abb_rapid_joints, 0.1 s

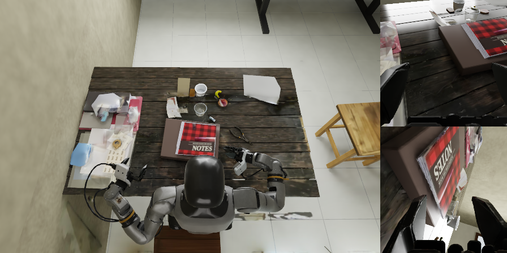R joints -9 -46 -4 5 -39 -70 28, 250 -114 100, 40 82 -40, 19 36 91, 47. L joints 29 25 70 -36 -33 42 -72, 163 281 152, 89 -36 -28, -36 -93 4, 82. Camera -144 48 1091, 46 1 -89, 3 -100 1
T_ROB_R: MoveAbsJ [-9.0,-46.0,-4.0,5.1,-38.5,-70.4,27.9], vmax, fine, tool0;
T_ROB_R: g_MoveTo 47.3;
T_ROB_L: MoveAbsJ [28.8,24.6,69.7,-35.9,-32.9,41.6,-72.0], vmax, fine, tool0;
T_ROB_L: g_MoveTo 81.8;

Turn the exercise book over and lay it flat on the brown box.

T_ROB_R: MoveAbsJ [-10.3,-46.5,-4.5,5.3,-37.8,-70.3,27.8], vmax, fine, tool0;
T_ROB_R: g_MoveTo 48.3;
